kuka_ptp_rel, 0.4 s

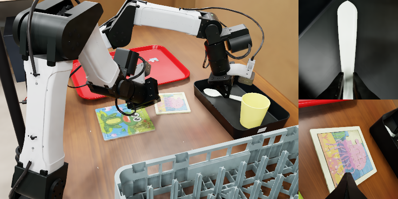R joints 51 112 49 25 22 -29, 338 78 44, 73 35 -59, 68 -48 55, 0. L joints -16 158 148 -60 0 23, 573 75 22, 32 -11 -94, -61 -79 -12, 12. Camera 101 -631 570, 23 78 -58, 96 -28 0

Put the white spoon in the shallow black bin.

R: PTP_REL {A1 0.70, A2 0.39, A3 0.35, A4 0.05, A5 0.22, A6 0.20}
L: PTP_REL {A1 -0.16, A2 0.04, A3 0.26, A4 -0.26, A5 -0.52, A6 -0.16}
L: GRIP(29.7)
